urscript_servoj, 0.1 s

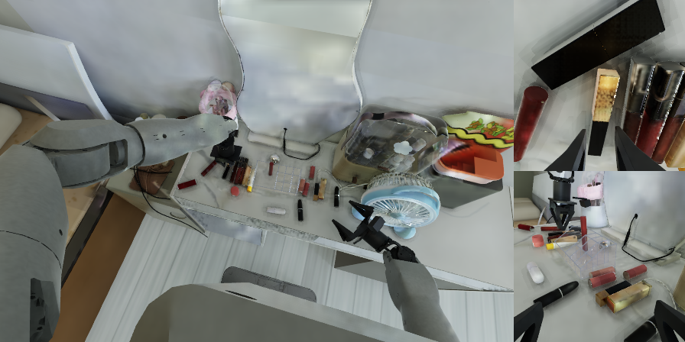R joints 10 -21 12 67 -18 34 56, 427 -156 94, 48 87 -6, 87 -49 0, 89. L joints 47 40 -90 -62 122 47 -38, 520 290 35, -14 0 -99, 6 -100 0, 23. Torso joints -67. Base. Head 15 66. Camera 142 72 931, 39 10 -92, 26 -96 0
servoj([0.1661, -0.3588, 0.2124, 1.1644, -0.3181, 0.5925, 0.9744]) # right
rq_move(4) # right
servoj([0.8184, 0.6942, -1.5648, -1.0780, 2.1301, 0.8285, -0.6649]) # left
rq_move(189) # left
set_torso([-0.067])
set_base([0.000, 0.000, 0.0000])
set_head([0.2662, 1.1532])

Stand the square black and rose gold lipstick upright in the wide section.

rq_move(2) # right
servoj([0.8186, 0.6899, -1.5702, -1.0650, 2.1059, 0.8512, -0.6361]) # left
rq_move(191) # left
set_base([0.000, 0.000, -0.0002])
